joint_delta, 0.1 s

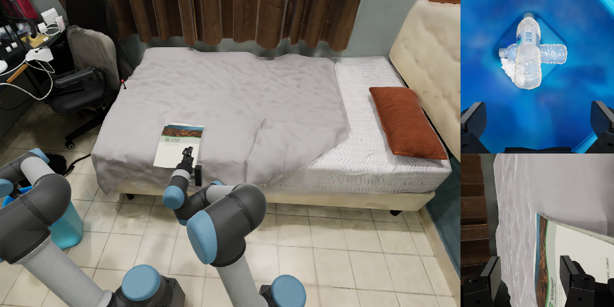R joints -140 -62 112 -209 -131 104, 522 161 583, 96 -3 -26, -26 2 -96, 49. L joints -126 -51 71 -111 -90 76, 321 924 423, 0 0 -100, -38 -93 0, 85. Camera -211 -69 1475, 64 4 -76, 7 -100 0

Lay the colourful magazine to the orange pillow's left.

R600554458496434518499 L500500500500500500499
